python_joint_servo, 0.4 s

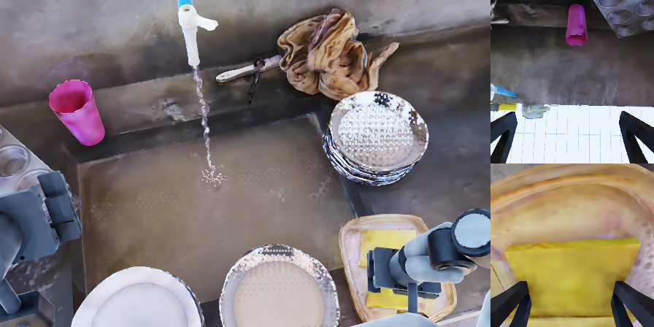R joints -71 86 -115 -129 -60 -12 -42, 155 -228 138, 0 0 -100, 35 94 0, 63. L joints 44 73 122 -139 18 -68 -82, 275 258 495, 79 0 -62, -3 100 -3, 89. Camera 22 70 906, 49 -12 -86, -24 -97 0
right.servo_j([-1.245, 1.508, -2.012, -2.258, -1.043, -0.208, -0.731])
right.gripper.move(0.063)
left.servo_j([0.763, 1.271, 2.135, -2.418, 0.313, -1.180, -1.424])
left.gripper.move(0.089)

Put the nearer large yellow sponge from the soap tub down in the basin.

right.servo_j([-1.294, 1.582, -2.042, -2.318, -1.061, -0.243, -0.757])
right.gripper.move(0.046)
left.gripper.move(0.090)
